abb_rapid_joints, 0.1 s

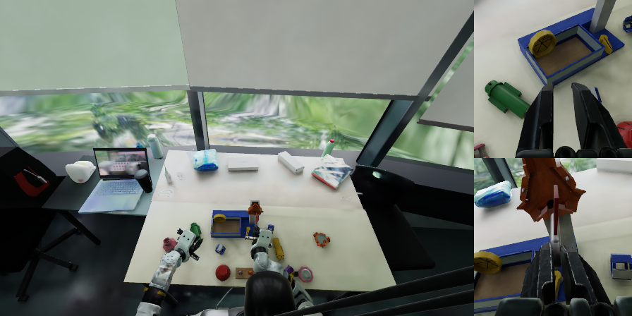R joints -38 -11 36 -21 53 29 -66, 354 6 150, 97 9 -25, 2 -97 -25, 6. L joints 23 83 31 -18 -74 29 -24, 290 235 159, 75 -44 -49, -50 -87 0, 12. Camera -73 66 1016, 70 4 -71, 6 -100 0
T_ROB_R: MoveAbsJ [-38.2,-11.3,36.5,-21.3,53.5,28.6,-66.2], vmax, fine, tool0;
T_ROB_R: g_MoveTo 5.6;
T_ROB_L: MoveAbsJ [22.7,82.9,30.7,-17.6,-74.0,28.8,-24.2], vmax, fine, tool0;
T_ROB_L: g_MoveTo 12.5;

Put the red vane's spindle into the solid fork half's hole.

T_ROB_R: MoveAbsJ [-37.8,-11.4,37.0,-21.5,53.3,28.7,-66.3], vmax, fine, tool0;
T_ROB_R: g_MoveTo 0.0;
T_ROB_L: g_MoveTo 13.0;
